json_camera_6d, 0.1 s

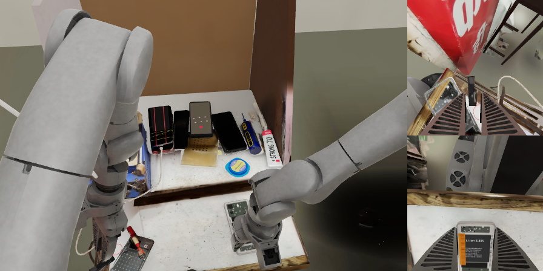R 120 285 944, -2 51 86, -98 16 -11, 69. L -252 291 902, -21 79 58, -60 -57 56, 27. Camera 906, -2 -69 -73
{"right": {"position": [0.120, 0.285, 0.944], "rotation": [0.196, 0.842, -0.502, -0.981, 0.160, -0.114], "gripper": 0.069}, "left": {"position": [-0.252, 0.291, 0.902], "rotation": [-0.772, 0.231, -0.593, -0.601, -0.569, 0.561], "gripper": 0.027}}

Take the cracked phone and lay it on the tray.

{"right": {"position": [0.120, 0.285, 0.944], "rotation": [0.194, 0.843, -0.501, -0.981, 0.158, -0.113], "gripper": 0.062}, "left": {"position": [-0.257, 0.296, 0.900], "rotation": [-0.758, 0.226, -0.612, -0.615, -0.559, 0.556], "gripper": 0.027}}
